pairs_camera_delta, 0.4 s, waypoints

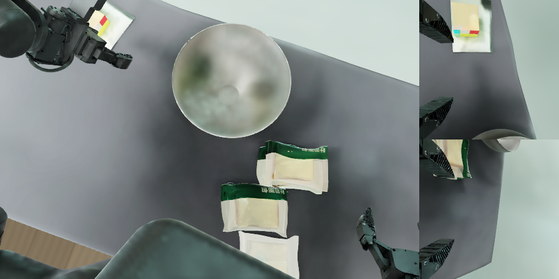R 389 152 749, 16 -68 72, 98 19 -4, 105. L -238 -225 865, 23 -16 96, 80 59 -9, 96. Camera 947, 0 -16 -99

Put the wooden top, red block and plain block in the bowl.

R: position x=+0 y=+0 z=+0 rotation rx=+0.0 ry=-0.1 rz=+0.0 | L: position x=-90 y=-98 z=+31 rotation rx=-0.5 ry=-0.9 rz=-4.3 grip=-6
